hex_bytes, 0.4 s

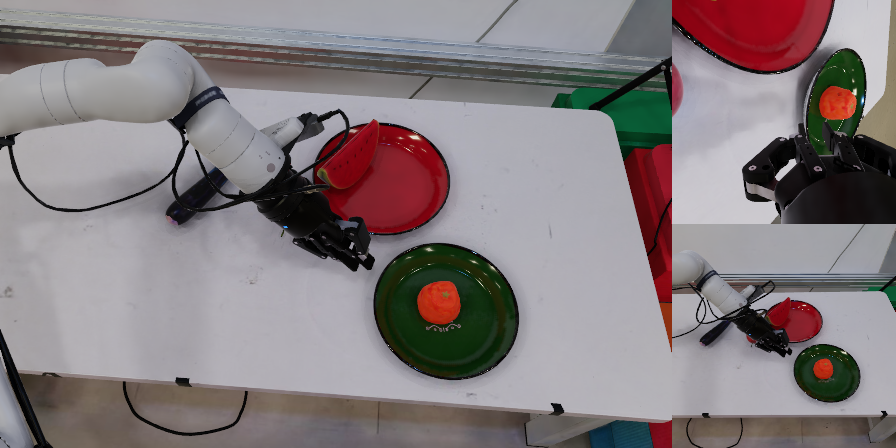R 43 723 357, 64 73 -24, 69 -68 -25, 28. Camera 796, 1 86 51, 100 -1 0

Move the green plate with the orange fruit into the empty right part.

7A37F19CD7F880D7FBB64
